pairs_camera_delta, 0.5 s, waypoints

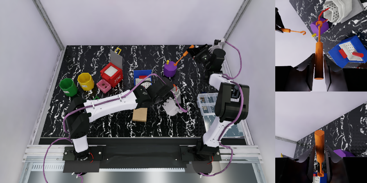R 301 -235 993, -31 -76 57, 62 29 73, 16. L 135 -20 871, 56 -10 82, -56 69 46, 16. Camera 952, -1 -51 -86

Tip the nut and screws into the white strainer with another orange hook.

R: position x=+0 y=-15 z=-24 rotation rx=+6.7 ry=+1.6 rz=-2.4 grip=-16 | L: grip=-16
